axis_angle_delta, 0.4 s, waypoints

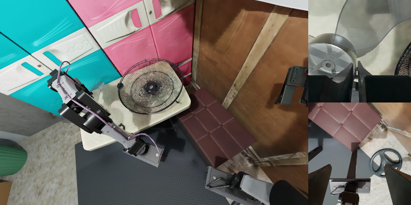R 279 -275 316, 47 0 -88, 0 -100 0, 87. L 145 588 174, 15 29 -95, 90 -44 1, 6. Camera -7 -12 730, 37 35 -86, 35 -91 -22

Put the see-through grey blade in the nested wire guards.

right position: 0.0 0.0 0.0
left position: 11.6 -11.4 1.2; rotation: 0.36 -0.10 -0.93 6.5; gripper: 0.0
